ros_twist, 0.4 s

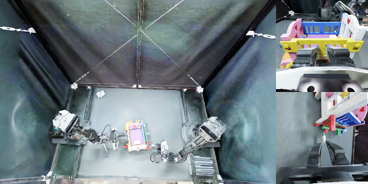R -95 -148 47, 43 56 -71, 79 14 59, 12. L -49 63 98, 14 -96 -26, -99 -14 0, 15. Camera -262 9 1215, 47 -1 -88, 2 -100 2

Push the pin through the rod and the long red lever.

right_twist: {linear: {x: -0.001, y: 0.004, z: -0.001}, angular: {x: 0.00, y: 0.00, z: 0.00}}
right_gripper: {position: 0.000}
left_twist: {linear: {x: 0.000, y: 0.000, z: 0.000}, angular: {x: 0.00, y: 0.00, z: 0.00}}
left_gripper: {position: 0.000}
